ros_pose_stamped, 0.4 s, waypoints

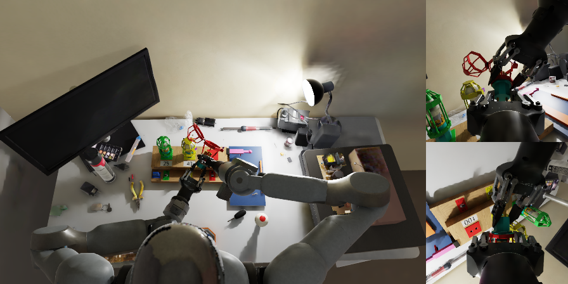R 471 -41 170, 57 42 -70, 12 80 58, 54. L 453 -32 162, 89 -44 -13, -46 -86 -22, 34. Camera -20 -39 1305, 44 -3 -90, -2 -100 2
right_pose: {position: {x: 0.4713, y: -0.0408, z: 0.1696}, orientation: {x: 0.149, y: 0.910, z: 0.277, w: 0.271}}
right_gripper: {position: 0.0538}
left_pose: {position: {x: 0.4528, y: -0.0319, z: 0.1622}, orientation: {x: 0.708, y: -0.252, z: 0.655, w: 0.080}}
left_gripper: {position: 0.0339}

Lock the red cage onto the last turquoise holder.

right_pose: {position: {x: 0.4693, y: -0.0388, z: 0.1678}, orientation: {x: 0.150, y: 0.909, z: 0.278, w: 0.273}}
right_gripper: {position: 0.0726}
left_pose: {position: {x: 0.4531, y: -0.0320, z: 0.1625}, orientation: {x: 0.709, y: -0.252, z: 0.653, w: 0.080}}
left_gripper: {position: 0.0000}
